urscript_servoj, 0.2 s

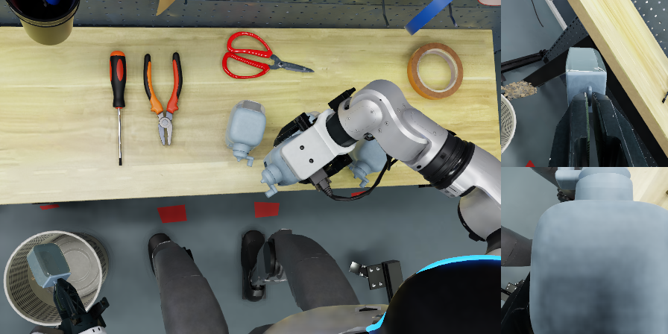R joints -69 -32 59 12 4 13 76, 231 8 153, -31 40 -86, 81 58 -1, 60. L joints 21 6 33 35 -65 -10 -43, 41 345 28, 78 46 -42, 62 -49 61, 3. Camera 148 202 876, 10 -18 -98, 0 -98 18
servoj([-1.2035, -0.5544, 1.0375, 0.2095, 0.0718, 0.2282, 1.3273]) # right
rq_move(68) # right
servoj([0.3648, 0.1032, 0.5780, 0.6106, -1.1343, -0.1796, -0.7502]) # left
rq_move(244) # left

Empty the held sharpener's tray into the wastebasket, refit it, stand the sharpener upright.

rq_move(194) # right
servoj([0.3776, 0.1344, 0.6779, 0.6227, -1.5096, 0.3026, -0.7481]) # left
rq_move(255) # left
